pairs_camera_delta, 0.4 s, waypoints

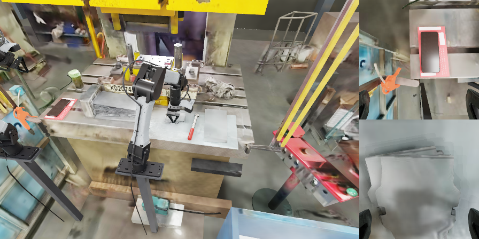R -25 -27 1092, -2 73 69, -14 68 -72, 98. L -797 -245 930, 6 36 93, 99 10 -11, 98. Camera 770, 1 -73 -69

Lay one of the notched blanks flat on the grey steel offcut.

R: position x=+0 y=+1 z=+3 rotation rx=+0.2 ry=+0.0 rz=+0.2
